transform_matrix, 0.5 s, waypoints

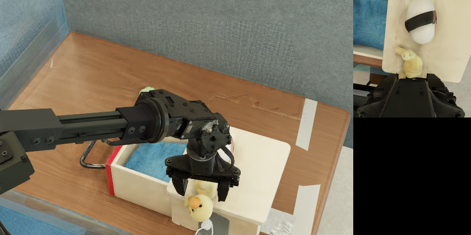R 226 -133 128, 2 -1 -100, 26 -97 1, 46. Camera -190 -299 800, 58 29 -76, 44 -90 0
matrix: 0.965 0.260 0.020 0.226 0.260 -0.966 -0.006 -0.133 0.018 0.011 -1.000 0.128; gripper: 0.046

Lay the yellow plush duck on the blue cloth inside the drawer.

matrix: 0.966 0.260 0.006 0.225 0.260 -0.966 -0.004 -0.133 0.005 0.005 -1.000 0.125; gripper: 0.021
